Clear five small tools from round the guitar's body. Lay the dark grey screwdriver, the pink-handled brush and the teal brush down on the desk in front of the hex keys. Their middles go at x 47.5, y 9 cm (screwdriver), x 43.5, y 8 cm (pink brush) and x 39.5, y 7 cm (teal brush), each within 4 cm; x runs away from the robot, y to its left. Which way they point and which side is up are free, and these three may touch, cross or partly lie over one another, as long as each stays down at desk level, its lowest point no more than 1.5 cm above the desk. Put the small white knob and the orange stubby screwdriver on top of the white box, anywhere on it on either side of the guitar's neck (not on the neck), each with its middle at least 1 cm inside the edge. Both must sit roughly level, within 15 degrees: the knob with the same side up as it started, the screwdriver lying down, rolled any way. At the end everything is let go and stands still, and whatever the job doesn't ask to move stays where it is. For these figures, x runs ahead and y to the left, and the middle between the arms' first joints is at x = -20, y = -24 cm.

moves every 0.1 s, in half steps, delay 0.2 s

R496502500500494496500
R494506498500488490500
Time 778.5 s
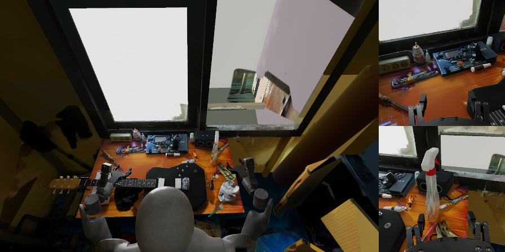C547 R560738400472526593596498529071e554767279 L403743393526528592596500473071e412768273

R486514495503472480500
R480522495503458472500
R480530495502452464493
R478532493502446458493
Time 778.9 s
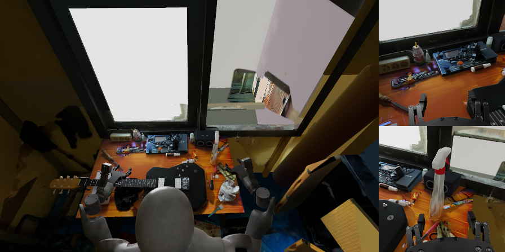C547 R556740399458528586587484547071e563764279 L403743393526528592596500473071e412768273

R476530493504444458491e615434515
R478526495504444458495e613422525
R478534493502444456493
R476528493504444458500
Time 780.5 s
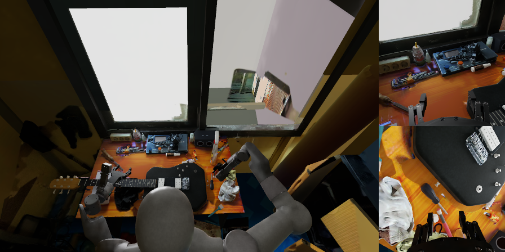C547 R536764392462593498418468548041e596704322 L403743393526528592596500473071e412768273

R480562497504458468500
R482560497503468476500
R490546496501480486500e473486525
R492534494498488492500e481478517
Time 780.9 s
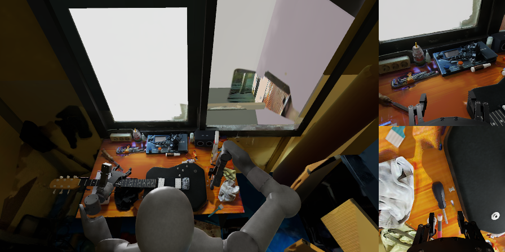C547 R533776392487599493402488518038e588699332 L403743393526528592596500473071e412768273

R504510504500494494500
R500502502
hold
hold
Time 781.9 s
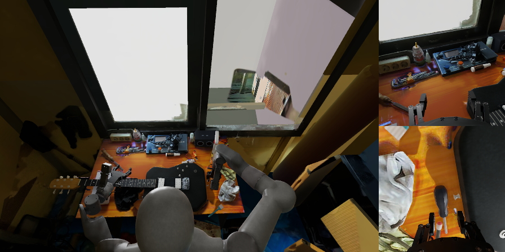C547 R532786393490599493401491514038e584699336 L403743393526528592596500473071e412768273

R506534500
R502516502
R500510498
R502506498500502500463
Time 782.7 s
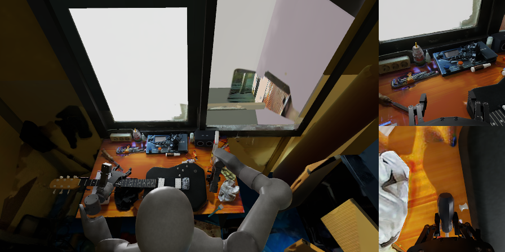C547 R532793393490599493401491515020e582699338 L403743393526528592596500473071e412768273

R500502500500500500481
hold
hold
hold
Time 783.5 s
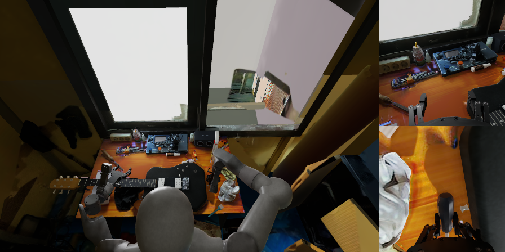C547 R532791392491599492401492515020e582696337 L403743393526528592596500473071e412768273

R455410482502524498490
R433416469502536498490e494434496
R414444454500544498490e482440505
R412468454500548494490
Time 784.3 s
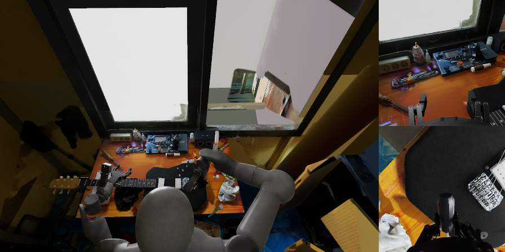C547 R505772376491599495427497568020e576683340 L403743393526528592596500473071e412768273

R430500459498536496490
R441498467498528498490
R459500478500518500490
R473500485500510500490
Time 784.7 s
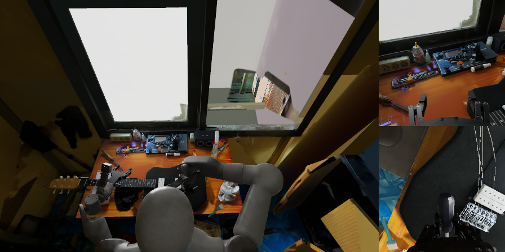C547 R490773367492600496451500587020e568681344 L403743393526528592596500473071e412768273

R486498491
R494498498
hold
hold
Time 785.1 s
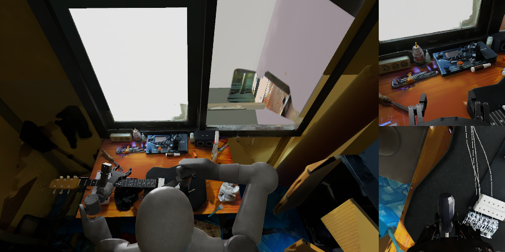C547 R487773365492600496454500589020e565683346 L403743393526528592596500473071e412768273

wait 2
R496510500
R496522500
R498536498
R500546500
R502534498
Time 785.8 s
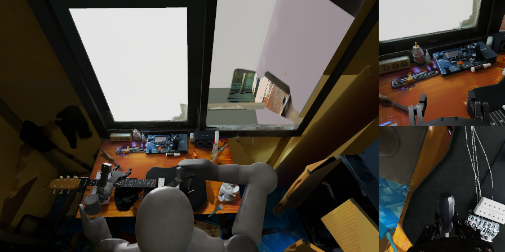C547 R486777366492600496455499589020e564685346 L403743393526528592596500473071e412768273

R502518498
R500506502500500500514
R500502500500500500514
R500502500500500500512
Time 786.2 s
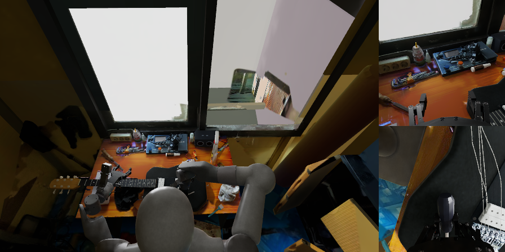C547 R486781365492600496455500589021e564687347 L403743393526528592596500473071e412768273

hold
hold
hold
hold
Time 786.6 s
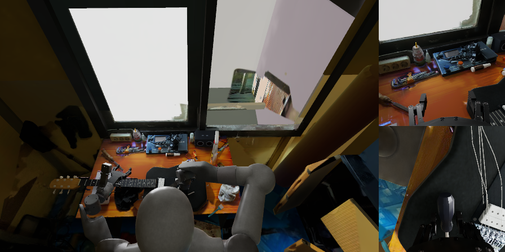C547 R486781365492600496455500589033e565687347 L403743393526528592596500473071e411768273

R502484502 L508502498498504500500
R504470504500504500500 L516502497496506500500
R517452521506522506500 L536506492490516502495
R532442534510540510500 L555506489488524503495
R546456546513556515500 L571508485484530505490
R552474552515562517500 L587512482478536505493
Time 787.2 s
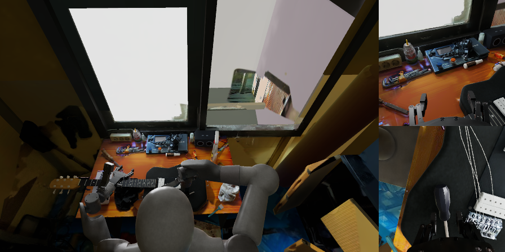C547 R491772371487599503475493597033e573689343 L412744391538536586592498461066e405766275

R554494545511562519500 L591512482478538507489
R550500542511558519500 L591512480478540507493
R548504538509556516500 L585512480480536505491
R548502540509556514500e536508466 L577512484482530505494
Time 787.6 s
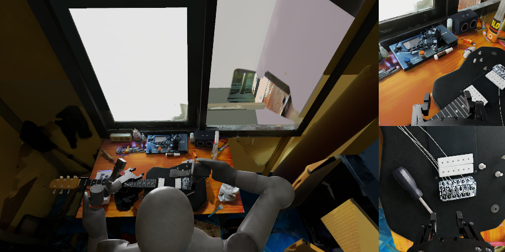C547 R500770381480596520515483597033e584695336 L429747387556548568579493440055e395761280

R558500549513562515500 L571512483484528505493e450460538
R562500553515566517500 L563512483486526507495e452458536
R564504551513570519500 L567520479483526511493
R566504553513572519500e521508473 L587520472483530511495
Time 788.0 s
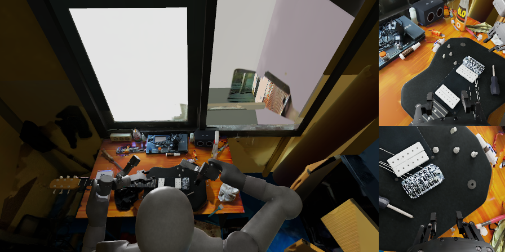C547 R510769390481591536555479581033e591702329 L444749383566558548566487426047e384753289

R566504553513570519495e515498481 L590528466485526515494
R566500553513566515495 L586534464487524519500
R560506551513564517500 L584538458491520524500e473418571
R558510551513564517500 L580538456497514526500e489424572
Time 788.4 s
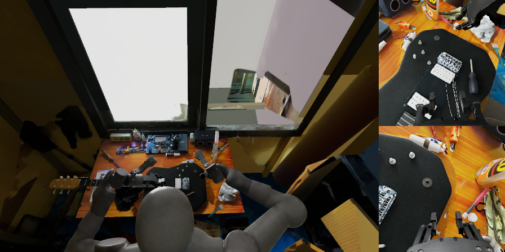C547 R525769404494583555593484534029e595706324 L466755375567569526550483415040e375738302

R556522547511562517500 L570536457501512524500
R550528546511560517500 L566534461501510520500
R542538536509550514500 L554534466499508514500
R533542528508540510500 L541532474501508512500e522488537
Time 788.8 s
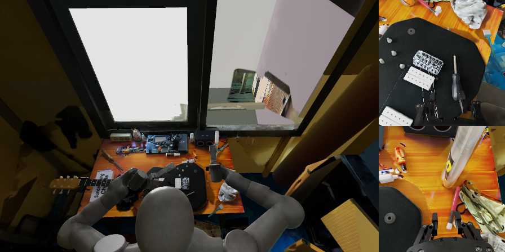C547 R536773414511578562599495488029e593711325 L480763367558579521547489412039e375728313

R521534517504526506500 L523526485500504508500e511484523
R510524510502514504500 L512516493
R506510506502506502500 L504508498
R502504502 Le498492502
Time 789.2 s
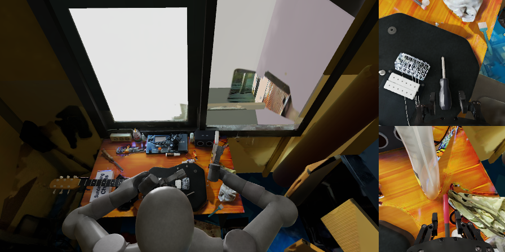C547 R540779417519576562596500472029e590715327 L484768364554582519545491411039e378726319

Le496492502
L498502502
L498502502
hold
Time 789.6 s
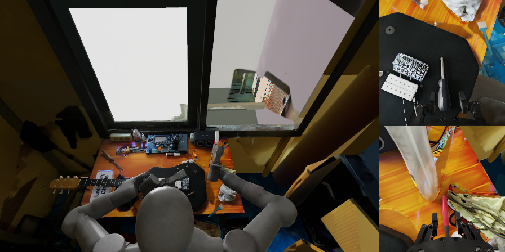C547 R540779418519576562596500471029e590715327 L484768364554582519545491411039e378726319

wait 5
R500512500500498500495 L498512500
R500526500500498500495 L496524500
R502548496498498500495 L494546498e488484495
R500564496 L496560498e488484495
R500556494 L492552500
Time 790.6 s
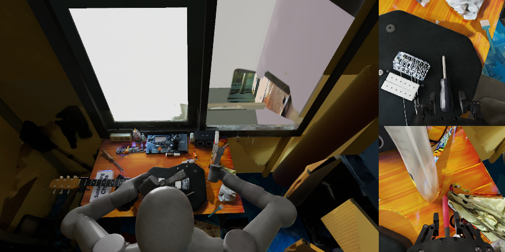C547 R540785418517576563596501473023e589717327 L484774364555581520545491411039e377725318

R500542494 L496538496
R500520498 L500522496
R500510498 L500510496
R498504500500500500478 L500502500500502500460e496478508
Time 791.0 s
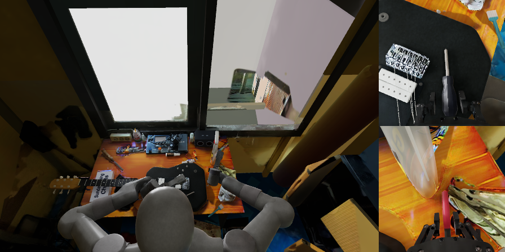C547 R541792418517576562596500473022e588719327 L483781364554582520545491411039e376723318

R498504498500500500478 L502502498500502500460e496474510
R498502498500498500489 L498500502502500500474
R498502498500498500490e500490504 L500500500500500500480
R500502498500500498490e500490506 L500500500500500500480
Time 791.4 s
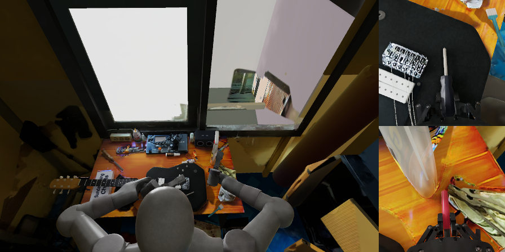C547 R540792418517576562596501473012e588719327 L483781364555581519545491411020e376722319

L500500500500500500480
hold
hold
hold
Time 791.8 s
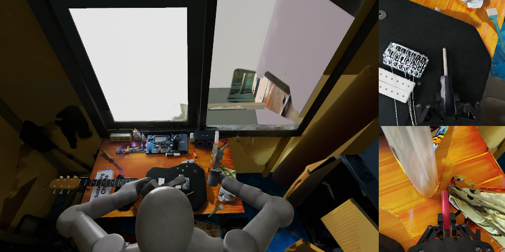C547 R540792418518576563596500473012e588719328 L483781364555582519545491411020e376721319

hold
hold
R500488498 L498492500
R500472498 L498482502
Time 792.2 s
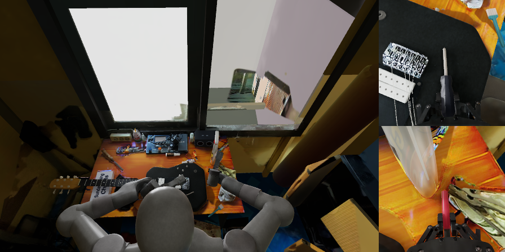C547 R540792418518576563596500473012e588718328 L483781364555581519545491411020e376721319

R502432502 L485464513502498500490
R502398508 L473452523502496500490
R499380512 L446454541504494502490e475454487
R500376510 L427462557506490502490e469448479
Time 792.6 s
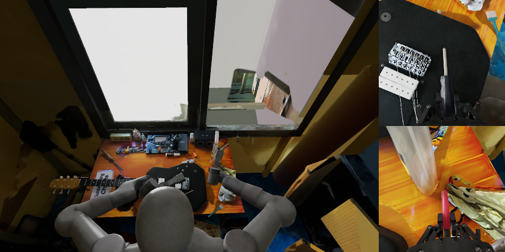C547 R541783416518577561596499473012e590714327 L480776366554582520546491412020e374718318

R486396505504492502490 L413476570506488504490
R474420501504484500490 L411488568504488504490
R451458488504466498490 L411494568504486504490
R427478481504452498490 L411498566504486504490
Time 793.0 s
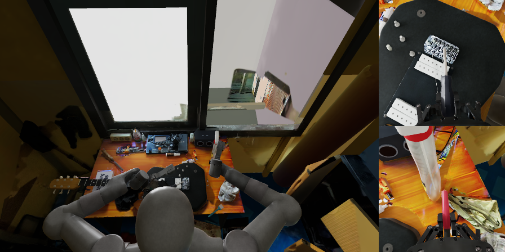C547 R538764416514577562598499479012e593708326 L464770378551582526552494415020e369710313

R415492472504444498490 L411498566504488502490
R409492472504438498490 L409498566504488502490
R411494472502438498490 L409498568504486504490
R409492476504440498490 L409498568504486504490
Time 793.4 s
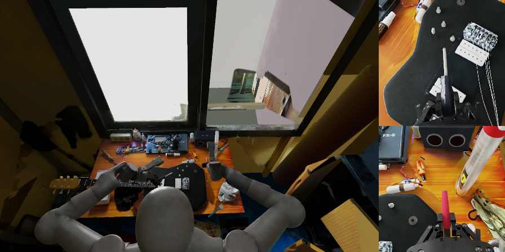C547 R519762410488576564598498520012e594706325 L446770391547582532559498419020e366707310

R409494480504440498490 L411498566504488502490
R405494483504438498490 L409500566504488502490
R408494494504438498490 L409500566504488504490
R406494498504438496490e460502542 L413500566504488504490
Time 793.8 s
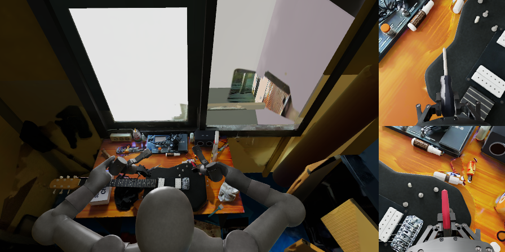C547 R499762405461575553578496563012e592705327 L427770405542582538566501425020e366705310

R406494506504440496490e448498550 L417502566504488502490e511514519
R401492509502440500490 L415508566504488502490e515518523
R405492516504438498490 L419520562504488500490
R407492520506438496490 L419528560504488502490
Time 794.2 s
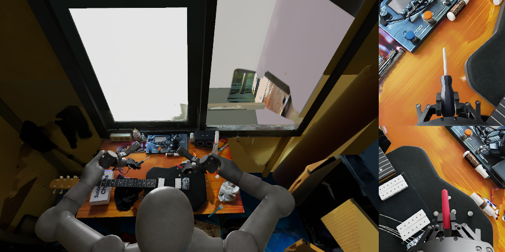C547 R479762404441575530541495591011e582704337 L409771418536582544572505431020e368706313

R413500518504444496490 L430538551502490502490
R419508518504448496490e388500547 L442542543500492502490
R441534515504464498490e408522530 L458540532500494502490
R459554510502480500490 L471536525
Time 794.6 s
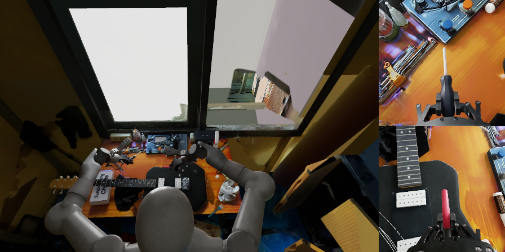C547 R459764406435576503494491599011e562701348 L392778430531581549577508437020e373709320

R486552505500490498490 L481528513500498500490
R494532502 L490520508
R500512504 L498510504
R500504502 L504504500
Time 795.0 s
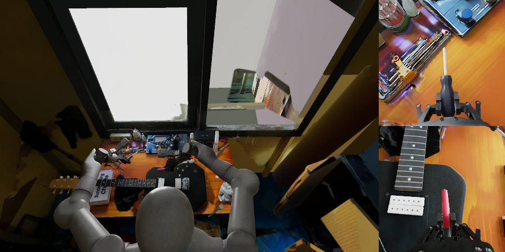C547 R456772407435576499488491599012e553704350 L388783433530581550578509438020e377711324

L504502500
hold
hold
hold
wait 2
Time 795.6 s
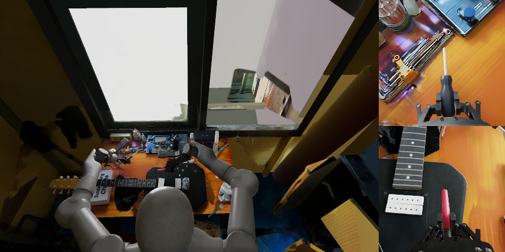C547 R456773407436576499488491599012e552705350 L389783433530581550578508438020e377712324

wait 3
R498510502 L502512500
R496522504 L502522498
R498538502 L502536498
R500546500 L500542500
R502536498 L502532500
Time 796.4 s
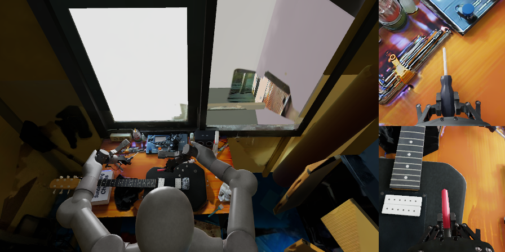C547 R455776408435576499487491599012e551707350 L389788433531581549578508438020e378713325

R500520498 L500516500
R500508500500500500514 L498506502500498500515
R502504500500500500513 L498502502500498500515
R502502500500500500510 L500500500500500500513
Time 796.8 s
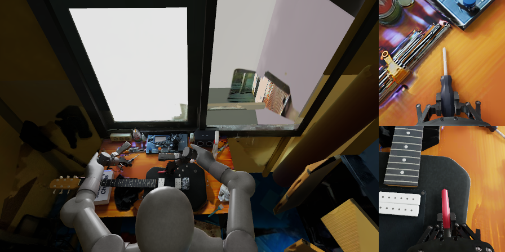C547 R455781408435576499487491599017e550709350 L389792433530582549578508438026e380715326

hold
hold
hold
hold
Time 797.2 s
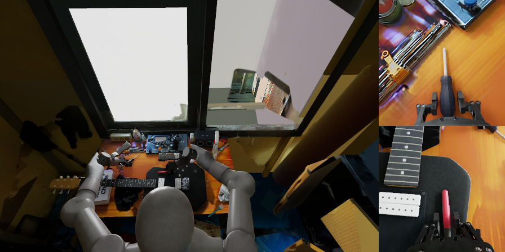C547 R456781407435576499487491599023e551708350 L389792433530582549578508438034e379714325

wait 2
R504488500 L500486500
R506474500498502500500 L500474500
R536454502498510496500 L510442496500504502500
R564440501496516494500 L520416493500506502500
R600450505496524490505 L551408484498516504500
R620466502495530488505 L577416472494526508500
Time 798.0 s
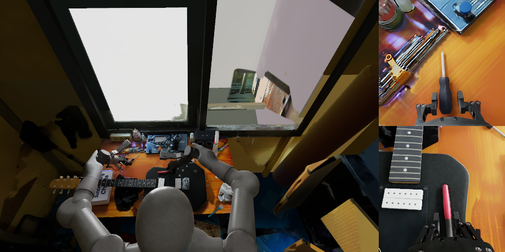C547 R466773407439579502496494600024e561705347 L393780431531583547576508435034e377709324

R630482498493532488506e594496456 L604442465492534508500
R630490500493532488500e584504454 L612466461492538508500
R626496498493532488505 L620488456492538510496e517498519
R628498498493532486500 L622496456492538510500e525504525
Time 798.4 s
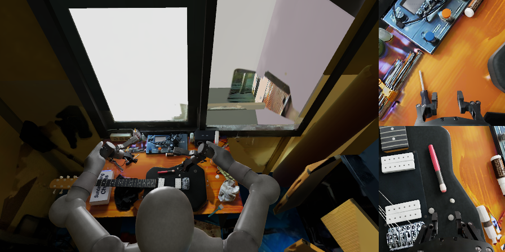C547 R490770408447584511517498599030e576701341 L411770425536586535560507420034e376704325

R628500498493532488500 L628498456490540508495
R630504500495532488500 L624498458490540510500
R624516498495532488500e544510454 L616498459492538510500
R616524497493530488500e536514460 L610500459492534508500
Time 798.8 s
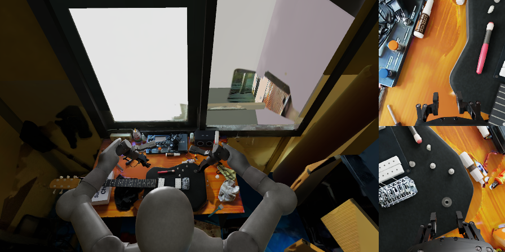C547 R520772408462591518542500591033e589701331 L439770414537591516532504405029e383702331

R590534496492524492505 L592500466494528508500
R572534499496518494505 L573500473496524506500
R546526498498512496500 L547500482496516504500
R528518497498508498500 L528500491498510504500
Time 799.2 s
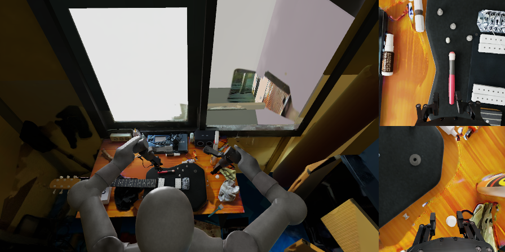C547 R538778407471593520556499583038e595702325 L456770408535593505513500401029e391700337

R508508498 L510498498
hold
hold
hold
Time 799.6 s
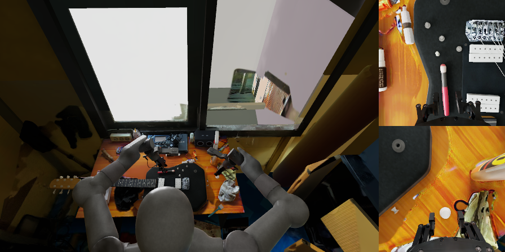C547 R541780407472594520558500581038e595703325 L459770407534594503510500401029e394700339

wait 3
R502512498496500496500 L500512502
R504524498492500492500 L498524504
R504544496492498490500 L498548502
R506556498494498490500 L498562502
R504552496496500494500 L498554498
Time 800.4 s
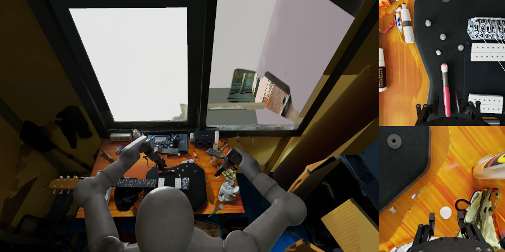C547 R541786407477596516558500581038e593704327 L458776408534594504510501400029e395702339

R500540498 L500538498
R500520498 L502520500
R500508498 L502510498
R500502500500500500463 L500504500500498500471e502486502
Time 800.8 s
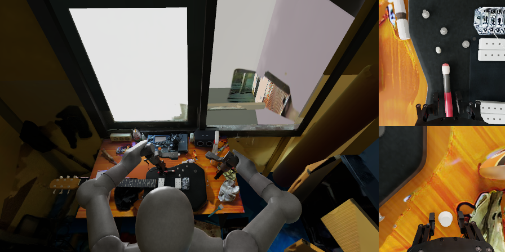C547 R542793407479597515558500581038e591706328 L458782408534594503510500400029e395705339

R500502500500500500463 L500502500500498500471e502484502
R500500500500500500476 L498500502500500500483
R500500500500500500480 L504500500500502500489
R498500500500500500480 L502500498500500500489
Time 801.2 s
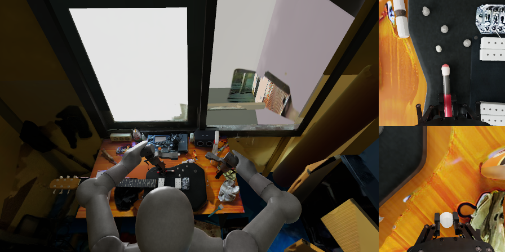C547 R542793407479597515558500581021e591707328 L457782408534594504511500401011e395704340

R500500500500500500480 L500500500500500500489
hold
hold
hold
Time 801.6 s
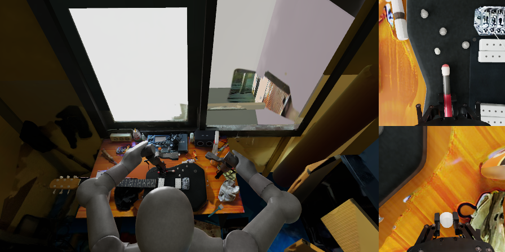C547 R542793407479597515558500581021e591707328 L458783408534594503510500401011e396704340

hold
R500486500 L498488500
R498472500 L496474502500498500490
R488436493 L473456511500488500490
R479410485 L453444520502480500490
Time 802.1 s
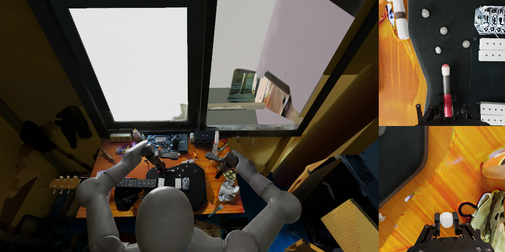C547 R542791406479597515558500581021e592705328 L457780408534594503511500401012e394702339

R447408469502496502490 L422452536504468500490
R424422450 L402466543504460502490
R409452438 L388486547506456502490
R405476431 L390494549506454502490
